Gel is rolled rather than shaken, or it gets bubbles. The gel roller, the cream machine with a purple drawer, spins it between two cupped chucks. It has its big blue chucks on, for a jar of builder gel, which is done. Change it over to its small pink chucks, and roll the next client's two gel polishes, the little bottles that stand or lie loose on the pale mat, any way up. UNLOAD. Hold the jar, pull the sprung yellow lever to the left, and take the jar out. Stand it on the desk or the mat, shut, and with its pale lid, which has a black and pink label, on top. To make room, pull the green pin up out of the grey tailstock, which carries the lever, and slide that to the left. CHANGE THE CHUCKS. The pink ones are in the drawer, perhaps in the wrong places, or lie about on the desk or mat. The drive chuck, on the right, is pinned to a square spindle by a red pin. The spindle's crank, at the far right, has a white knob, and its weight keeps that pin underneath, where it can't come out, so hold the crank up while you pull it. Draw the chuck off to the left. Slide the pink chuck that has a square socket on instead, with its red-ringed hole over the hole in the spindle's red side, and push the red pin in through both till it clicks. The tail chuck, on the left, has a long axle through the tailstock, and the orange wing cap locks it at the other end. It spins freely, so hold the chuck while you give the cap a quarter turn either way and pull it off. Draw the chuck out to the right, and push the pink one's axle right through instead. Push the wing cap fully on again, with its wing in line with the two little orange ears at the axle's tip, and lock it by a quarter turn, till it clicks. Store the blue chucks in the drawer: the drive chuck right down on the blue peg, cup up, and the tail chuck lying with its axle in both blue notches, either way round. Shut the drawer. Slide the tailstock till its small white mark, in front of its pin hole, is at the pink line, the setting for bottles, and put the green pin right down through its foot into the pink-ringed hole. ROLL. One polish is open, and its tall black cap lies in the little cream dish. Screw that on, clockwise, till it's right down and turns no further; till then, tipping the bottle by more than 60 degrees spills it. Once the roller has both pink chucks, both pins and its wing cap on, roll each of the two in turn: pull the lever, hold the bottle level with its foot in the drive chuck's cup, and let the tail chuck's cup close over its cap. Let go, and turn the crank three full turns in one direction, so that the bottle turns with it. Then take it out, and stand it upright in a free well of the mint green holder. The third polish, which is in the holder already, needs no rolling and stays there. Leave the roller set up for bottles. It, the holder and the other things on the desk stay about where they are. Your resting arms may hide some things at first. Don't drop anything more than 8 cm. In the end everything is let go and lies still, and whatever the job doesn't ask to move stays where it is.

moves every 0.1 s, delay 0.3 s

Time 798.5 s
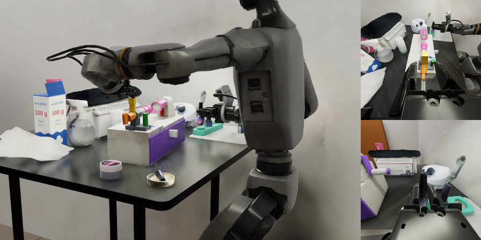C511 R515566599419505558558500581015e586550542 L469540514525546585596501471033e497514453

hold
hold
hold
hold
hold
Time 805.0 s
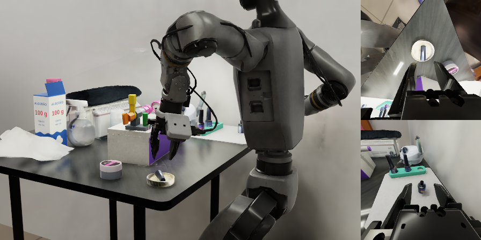C511 R557570599428530563566501575047e606534532 L491571481484598510406488469033e508500444

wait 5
R497505502 L500507501
R494510505 L499514502
R490515508 L498521504501499500500
R488519508499500499500 L495523504
R488521507 L496520503
R488522507 L496515501
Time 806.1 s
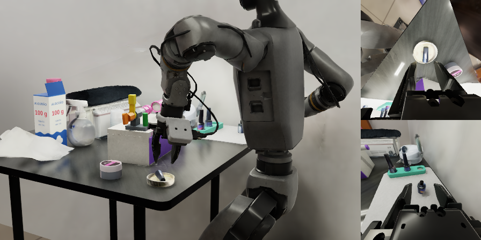C511 R555573601428530563566501575047e604537535 L491576482485598511406489469033e506504445

R490518506 L497508500
R492514504499499499500 L498503501
R495508502
R495504500
R495501499
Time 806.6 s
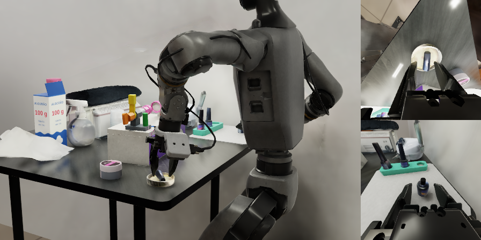C511 R551580604429532563566501575047e601541538 L490581482485598510406489468033e505509445

R495500499
R495500499
R495500499
R496500499
R498500499
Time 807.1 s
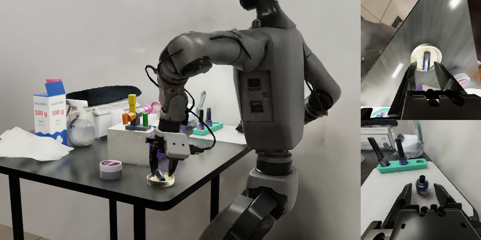C511 R551581604429533562566500575047e600542539 L490582482484598511406489468033e505509445

hold
hold
hold
R500499500501500500460 L500500500501500500466
R500499500500500500460 L500500500501500500466
R500500500500500500468 L500500500501500500481
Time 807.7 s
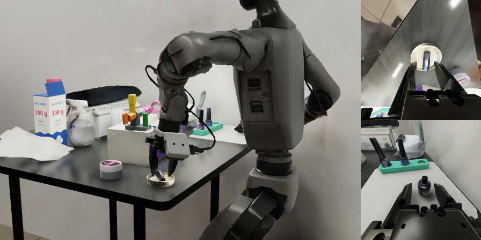C511 R550581604428532562565501576047e600542539 L490581482484598511406488468033e505509445

R499501500500500500476 L501500499500500500487
R500500500500500500476 L501500499500500500487
R500500500500500500476 L501500499500500499487
hold
hold
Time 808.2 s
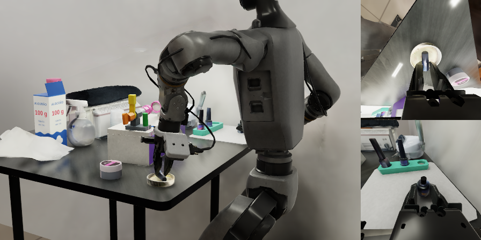C511 R550581604428532562566500576025e600542539 L490581482484598512406488468014e505509445

hold
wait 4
R501491500 L499491500
R501481500 L499481500
R498468500 L504472504501495494490
R496459501 L510469508501489487490
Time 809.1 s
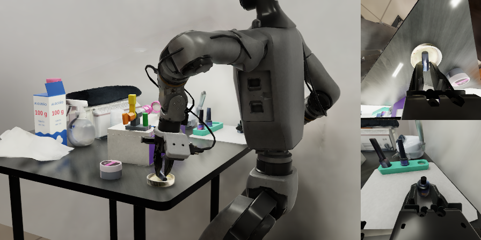C511 R550581604428533562565500576025e601541539 L490581482484598511406489468014e505508445

R478458487496491497490 L515475511502481479490
R460461473492483493490 L517482510501476474490
R445467460490479493490 L518485512503473469490
R442474454490479494490 L518483513504471468490
R441481451492481497490 L518482514505470466490
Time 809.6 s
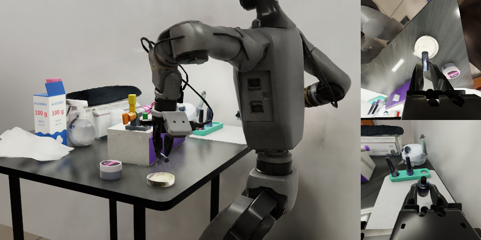C511 R545566599424539553557500582025e606535541 L492570484500599511413505450014e504504446

R441484450494482499490e475522534 L518482517506470466490
R442489450497484501490 L516481518507471466490
R442492450499485502490 L515480519508471466490
R443497450502487504490 L513479520509471466490
R442498450504488505490 L511478521510472466490
